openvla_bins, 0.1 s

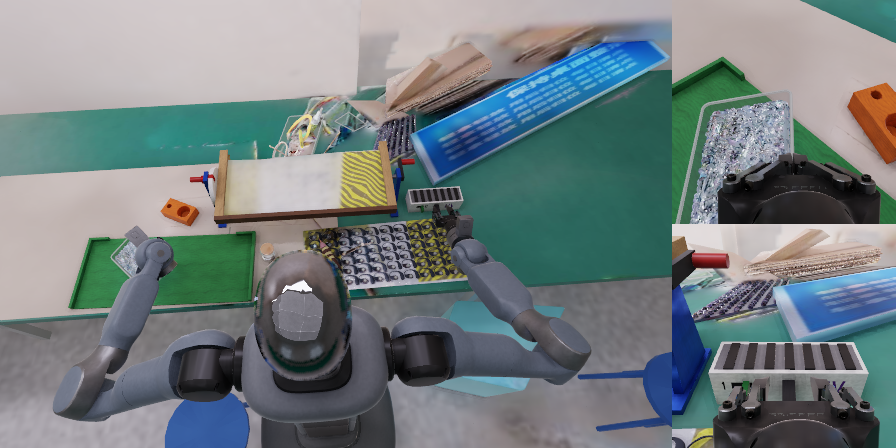R 382 -62 1356, -6 -52 85, 100 -6 3, 45. L -636 81 1273, -47 -2 88, 68 -65 35, 2. Camera 1245, 0 -47 -88

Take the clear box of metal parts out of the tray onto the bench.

128 128 128 128 128 128 113 128 128 128 128 128 128 0
